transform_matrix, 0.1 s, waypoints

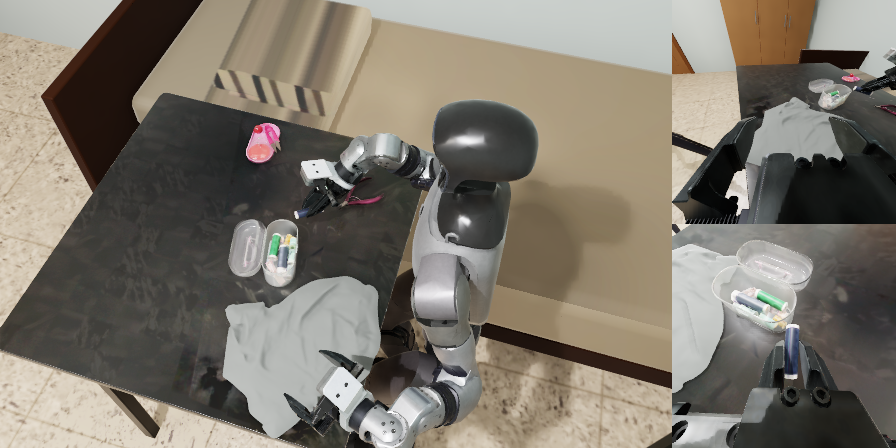R 291 -85 67, 53 46 -71, 64 -77 -1, 16. L 164 275 141, 89 -38 -26, -37 -92 9, 81. Camera 17 590 1054, 17 -55 -82, -95 -30 0
right matrix: 0.552 0.642 0.532 0.291 0.450 -0.766 0.459 -0.085 0.702 -0.013 -0.712 0.067; gripper: 0.016
left matrix: 0.276 -0.372 0.886 0.164 -0.022 -0.924 -0.381 0.275 0.961 0.086 -0.263 0.141; gripper: 0.081

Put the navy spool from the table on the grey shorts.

right matrix: 0.493 0.741 0.456 0.237 0.538 -0.671 0.510 -0.027 0.684 -0.006 -0.730 0.101; gripper: 0.000
